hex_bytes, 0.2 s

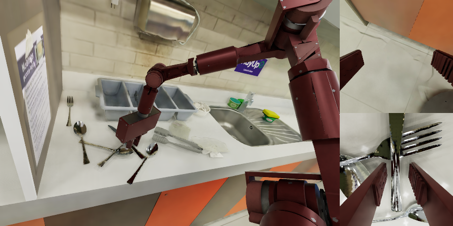R -7 479 476, -5 100 4, 62 0 79, 28. L -491 930 -124, -38 85 37, 70 0 72, 92. Base. Head -49 40. Camera 491, 16 51 84, 95 -30 0

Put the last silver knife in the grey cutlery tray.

8017F48088047FD818FFF800800800800800800000800800800800800
